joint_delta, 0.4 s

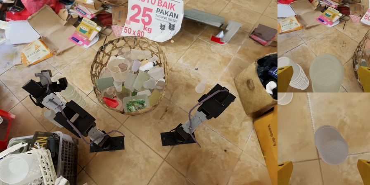R joints -53 105 46 -13 -1 -2, 206 -489 162, 20 -24 -95, -78 -63 -1, 94. L joints 51 92 67 -12 41 25, 356 497 408, 88 7 -46, 9 -100 2, 94. Camera -168 29 1166, 47 -3 -88, -8 -100 -1

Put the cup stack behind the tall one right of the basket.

R488530499524508511500 L504503500505513505500
